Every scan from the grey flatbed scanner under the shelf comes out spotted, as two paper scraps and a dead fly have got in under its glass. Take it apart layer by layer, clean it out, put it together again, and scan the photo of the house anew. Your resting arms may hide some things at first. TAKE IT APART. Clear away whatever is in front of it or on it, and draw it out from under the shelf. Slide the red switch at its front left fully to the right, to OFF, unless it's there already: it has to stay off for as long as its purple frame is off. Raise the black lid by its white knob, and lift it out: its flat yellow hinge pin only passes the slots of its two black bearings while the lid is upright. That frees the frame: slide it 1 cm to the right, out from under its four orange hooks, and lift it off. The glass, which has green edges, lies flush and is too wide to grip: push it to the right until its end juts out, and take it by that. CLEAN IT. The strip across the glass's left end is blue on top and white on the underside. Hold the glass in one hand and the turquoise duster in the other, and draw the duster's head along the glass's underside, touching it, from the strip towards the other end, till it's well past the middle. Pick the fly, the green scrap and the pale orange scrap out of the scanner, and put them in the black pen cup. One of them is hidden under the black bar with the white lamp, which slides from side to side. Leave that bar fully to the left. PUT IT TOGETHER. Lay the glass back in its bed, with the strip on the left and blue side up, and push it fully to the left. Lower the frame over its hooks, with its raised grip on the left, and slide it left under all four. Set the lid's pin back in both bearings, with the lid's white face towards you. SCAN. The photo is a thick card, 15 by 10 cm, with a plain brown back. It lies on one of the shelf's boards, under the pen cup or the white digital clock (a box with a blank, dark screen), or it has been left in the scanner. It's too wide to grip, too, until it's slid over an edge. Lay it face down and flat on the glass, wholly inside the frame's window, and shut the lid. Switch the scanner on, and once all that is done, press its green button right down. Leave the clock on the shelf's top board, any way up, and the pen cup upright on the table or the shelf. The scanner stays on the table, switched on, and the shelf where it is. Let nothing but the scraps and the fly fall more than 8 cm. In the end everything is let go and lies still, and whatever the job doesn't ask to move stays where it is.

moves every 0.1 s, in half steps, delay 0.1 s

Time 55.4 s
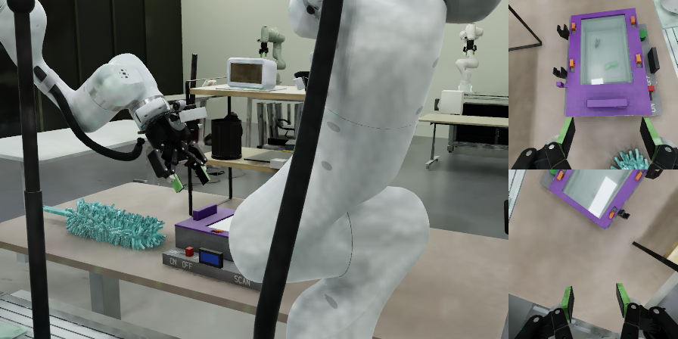C513 R549556527497600503493497600062e537480406 L467582556551579466444500417086e341479529

R504498489495506507500
R508498490495506507500
R510498488495506507500
R507498493497504505500
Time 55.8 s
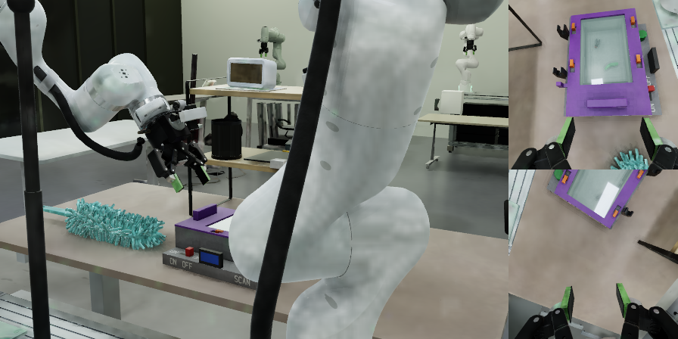C513 R550555524493600500498500600062e538480406 L467582556551579466444500417086e341479529

R504500497
hold
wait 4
L507518494500498500500
L512534487500496500500
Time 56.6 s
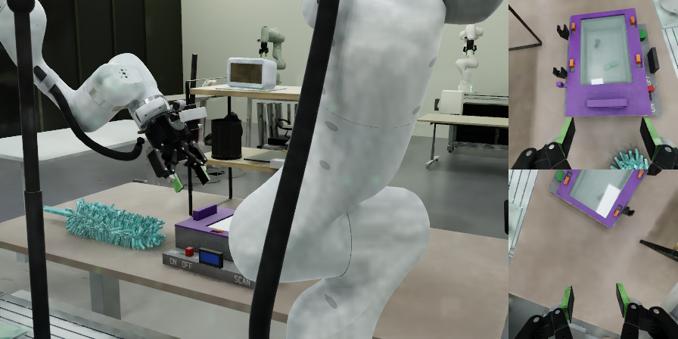C513 R550555524492600500499500600062e538480406 L467582555551579465444500417086e342479529

L513530491
L515524495
L516518497
L517528493
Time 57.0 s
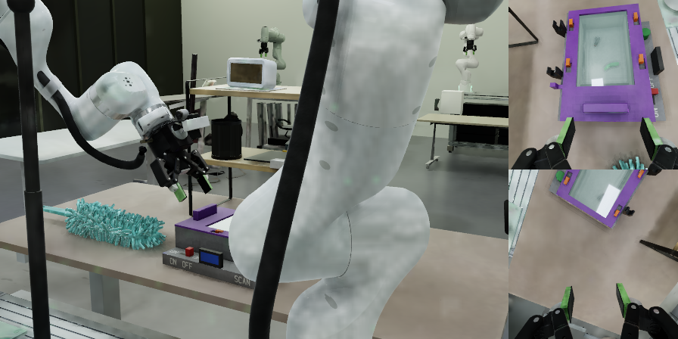C513 R550555524492600500499500600062e538480406 L469588553551579466445499416086e345479529

L514518497
L510510498
L508510498
L509518496
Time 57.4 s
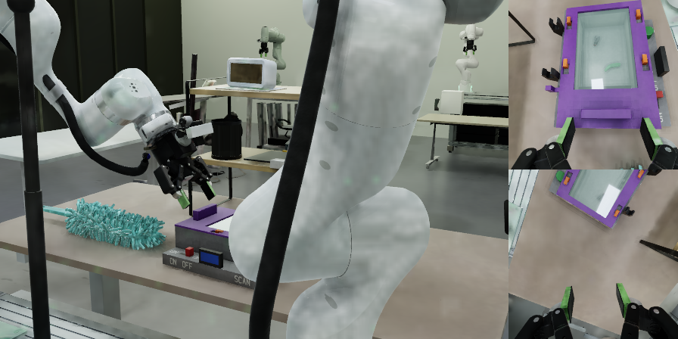C513 R550555524492600500499500600062e538480406 L471591552551579466445500416086e349479529

L510518498
L512514498
L510512498
L508510500
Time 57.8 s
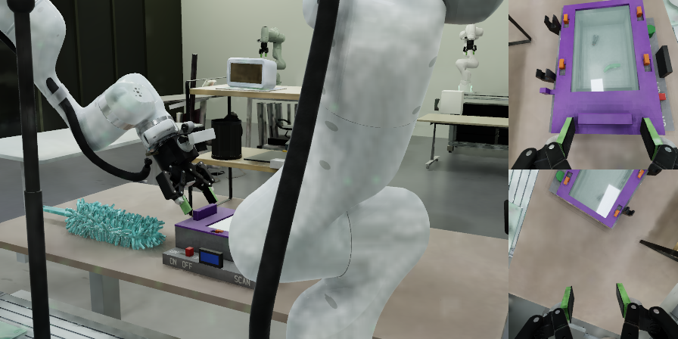C513 R550555524492600500499500600062e538480406 L473594551551579466445500416086e352479528

L504506501
L504502501
L504502501
L504502501
L502502502
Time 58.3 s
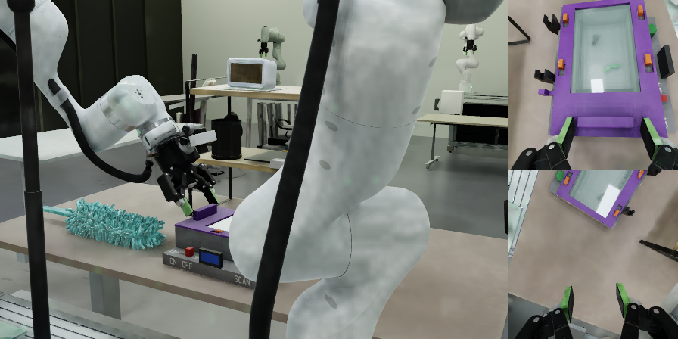C513 R550555524492600500499500600062e538480406 L473594551551579466445500416086e353479528

hold
hold
hold
L502500500500500500460
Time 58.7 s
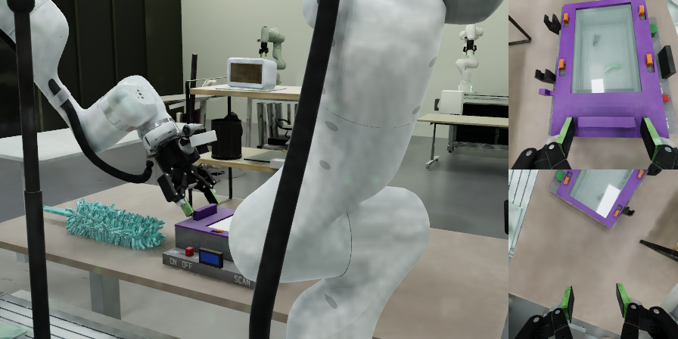C513 R550555524492600500499500600062e538480406 L473595551552579466446500416086e353479528

L500500500500500500460
L500500500500500500460
L500500500500500500460
L500500500500500500460
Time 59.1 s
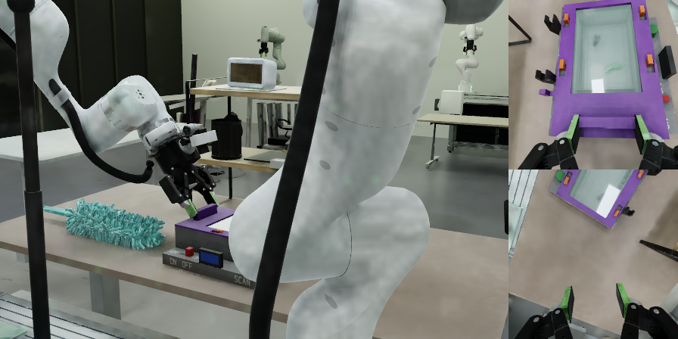C513 R550555524492600500499500600062e538480406 L473594551552579467446500416071e354479528

L500500500500500500460
L500500500500500500460
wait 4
L504500497
L509500494
L513502493
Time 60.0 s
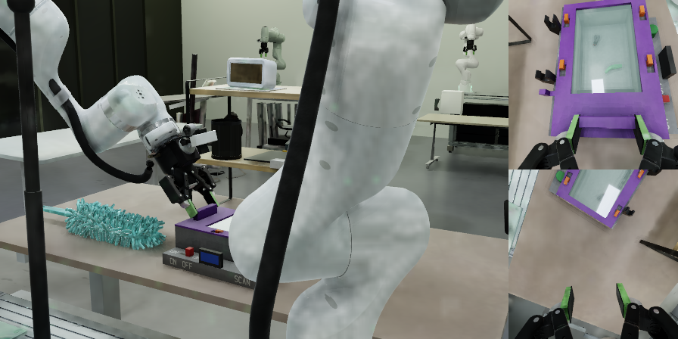C513 R550555524492600500499500600062e538480406 L474594551552579466445500416071e354479528

L515502493
L507500496
hold
L500494500
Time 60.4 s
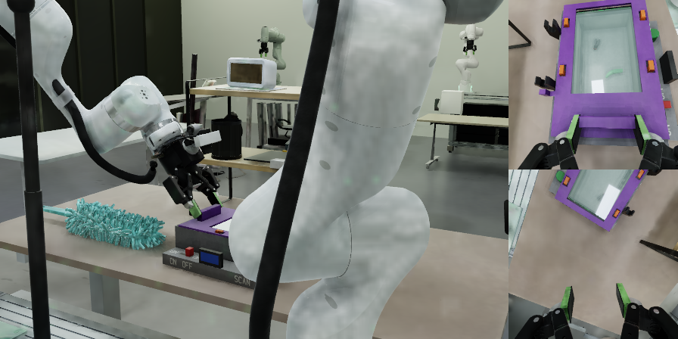C513 R550555524492600500499500600062e538480406 L475594550552579466445500416071e355479528

L500486500
L500478500
L498472498
L498456498
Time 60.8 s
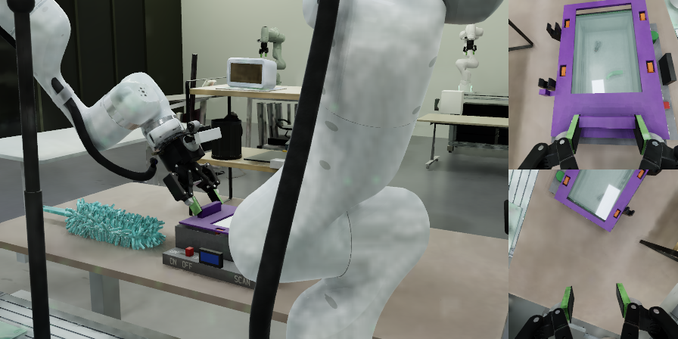C513 R550555524492600500499500600062e538480406 L476591550552579467446500416071e352479528

L498440498
L498428498
L496432499
L496462499
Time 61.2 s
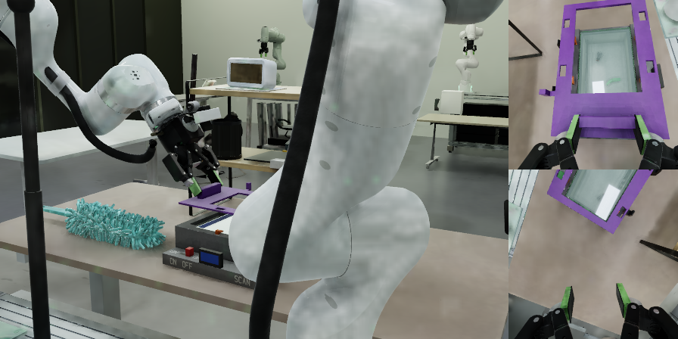C513 R550555524492600500499500600062e538480406 L476579550552579467446500416071e346479528

L498486500
hold
hold
hold
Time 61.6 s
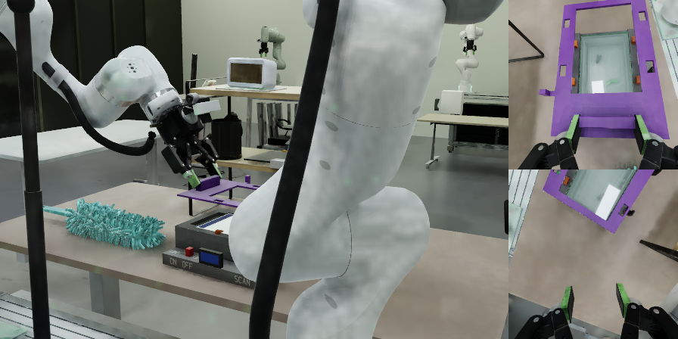C513 R550555524492600500499500600062e538480406 L475577550552579466446500416071e344479528

hold
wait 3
R501504496497510507468 L475500517
R503508493494522511468 L450500535
R505506495494522511471 L444498534
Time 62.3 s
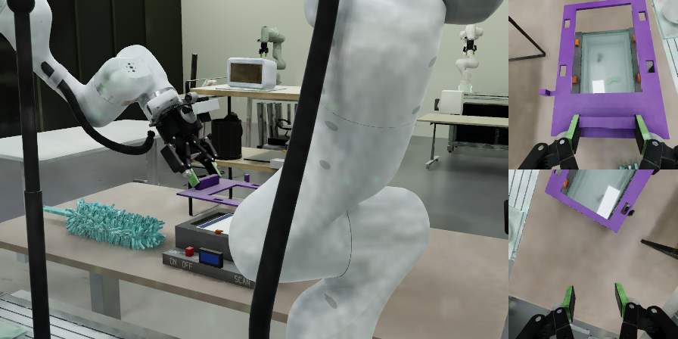C513 R550556523487599498507503600048e538480406 L471577554552579467446500416071e341479528

R503504495494522509481 L447496531
R500506492492526512491 L449500533
R503506493494522511500 L449502533
R503506495494520511500 L447498531
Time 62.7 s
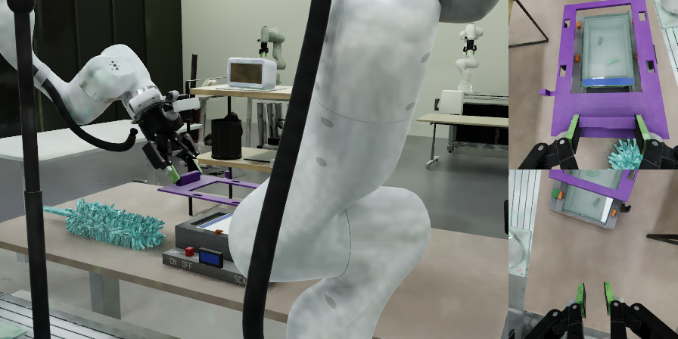C513 R551557522479598496523508597029e537479408 L460577561552579467446500416071e333480528

R501506494492524512500 L448500533
R505506493494522509500 L451502532
R505506495494522509500 L449500531
R501506494492524512500 L448500533
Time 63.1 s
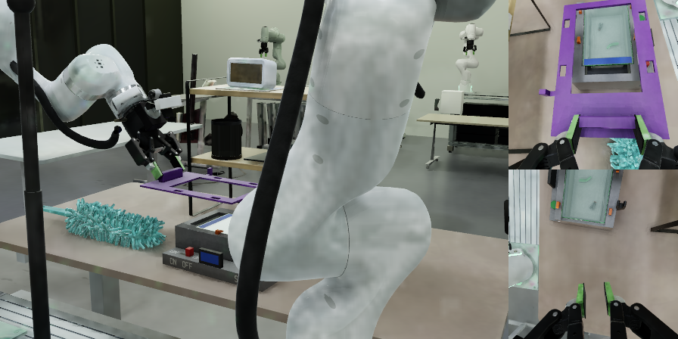C513 R552558520472596496539516591029e537479409 L451577568552579467446500416071e326481527

R503508493494520511500 L449500533
R503506495494522511500 L449498531
R501504494492526512500 L449500531
R503506493494522511500 L451502532
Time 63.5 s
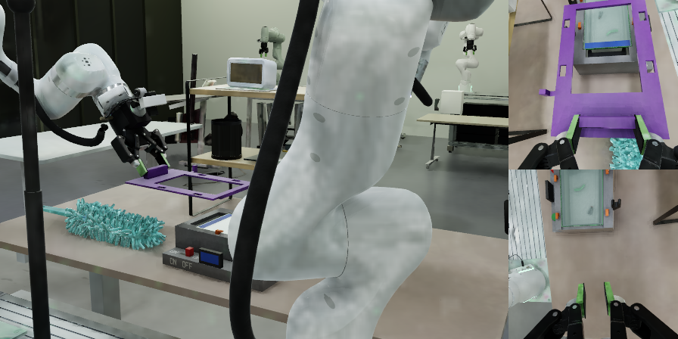C513 R552560519463593496553525581029e537479410 L440577576552579467446500416071e321482525

R503508493494522511500 L449498531
R500508492494524511500 L449500533
R503506493494520509500 L451500532
R503506495494522511500 L451498532
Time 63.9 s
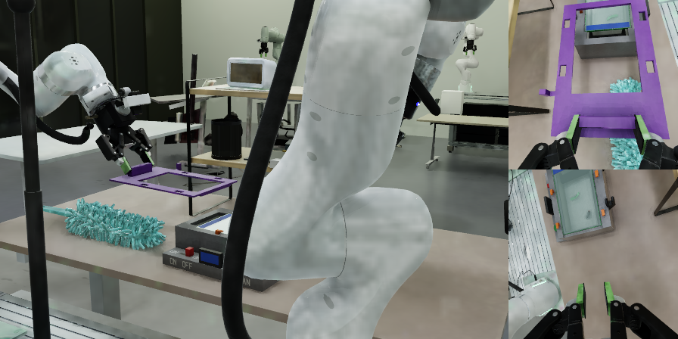C513 R553561517455590499563532571029e537479410 L429577583552579467446500416071e318483524

R503506495494526511500 L449498533
R505508493496522511500 L451498532
R501506494496522511500 L449498531
R499506494492526512500 L449500533
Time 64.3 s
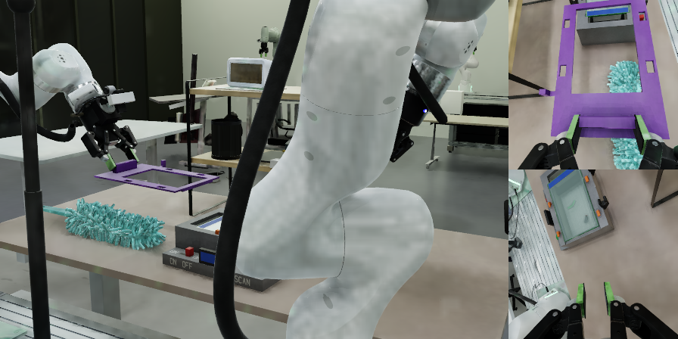C513 R553562516448586503571541557029e537479409 L419576590552579467446500416071e316484523

R505508493494522509500 L451500532
R503506495496522509500 L452500534
R501506496494526511500 L452502536
R501506494496522511500 L452502534
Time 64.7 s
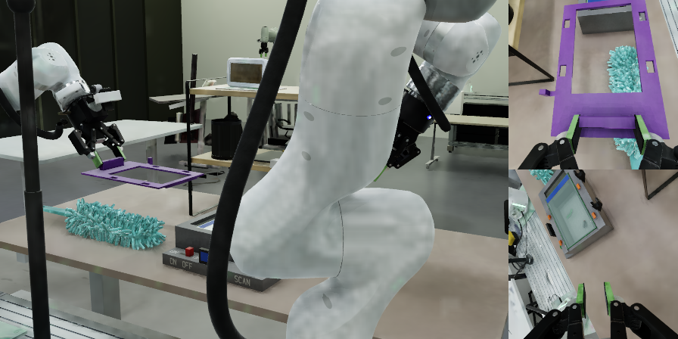C513 R554564515443582508576550541029e537479408 L409577597552579467446500416071e315484523

R501508494496522511500 L454502536
R499508496495524513500 L455506540
R501510494496520511500 L457508539
R499510494495522513500 L466512542498500498490
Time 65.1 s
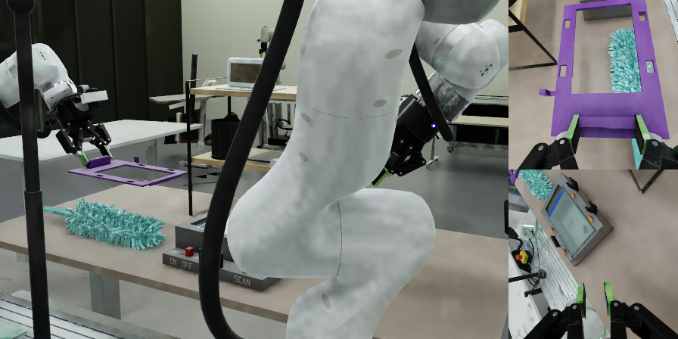C513 R555565514437577514577558527029e537479406 L399577605552579467446500416071e318484525

R495510495493524516500 L471518551
R497512495497520515500 L473518550
R495514495497520515500 L486520550500498500490
R489516496496522519500 L493526555
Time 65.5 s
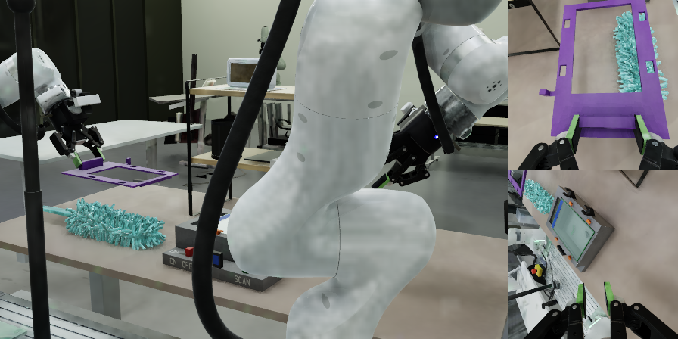C513 R554567513432570520573568511029e537480405 L393581615552579467447500415071e326482532

R491516496497518517500 L492530551
R489518496498516519500 L500530551498498498490
R484518499497516523500 L505528546
R489518496499510515500 L502524542
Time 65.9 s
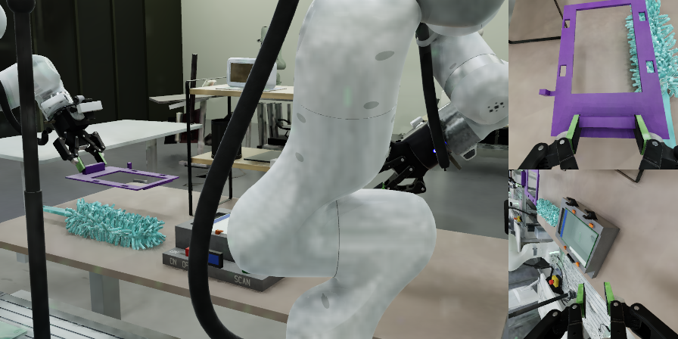C513 R551571512425560527562578500029e538480405 L391587625554578468450499414071e345482539

R494512499500506508500 L511518533502500500490
R484512501499510516500 L506522542501496496490e561530541
R473526497500514529500 L496532552499496494490
R479530496501510524500 L507538544
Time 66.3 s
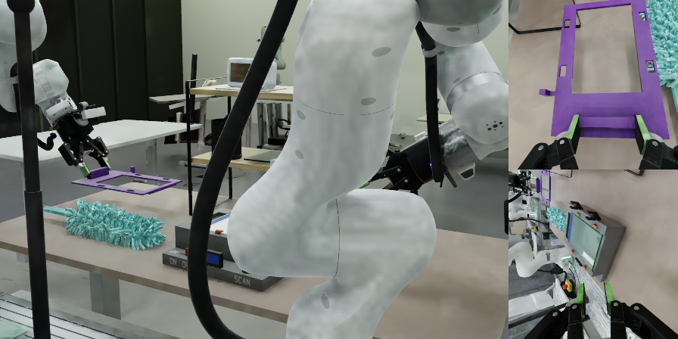C513 R547575511420550532551586495029e539479409 L392593634555578469451500413071e368487547

R476528501503508526500 L516542538500500500490
R466530503503510534500 L507540535
R459552498504512538500 L497554527
R459554500505510534500 L503558516500498498490e511526534
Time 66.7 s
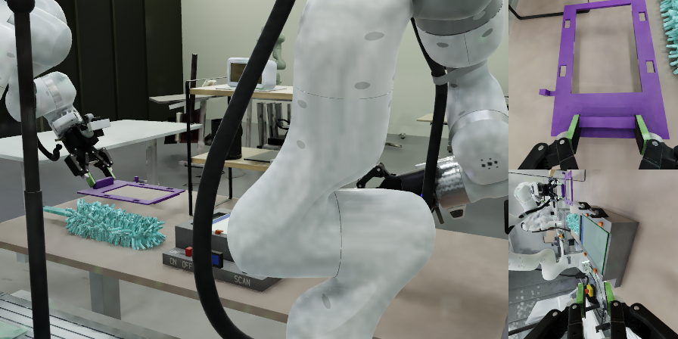C513 R541582510413530539529595493029e540479421 L393603640555578469451500413071e376494556

R475532505504506522500 L507530507e495508515
R487528507502502512500 L499514506
R491524506501502506500 L498508500
R489532504501502506500 L504516499
